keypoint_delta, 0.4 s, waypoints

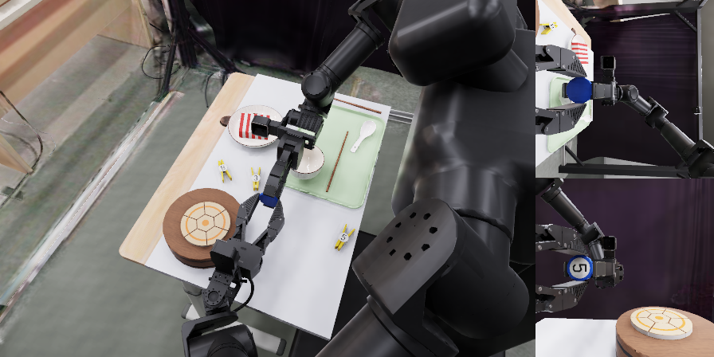R 3 729 458, -36 0 -93, 0 100 0, 45. L -2 731 447, 36 0 93, 93 0 -36, 45. Camera 909, 0 82 58, 100 0 0

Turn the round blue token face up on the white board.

R499500500500507500500493500 L500500500523500491476500509
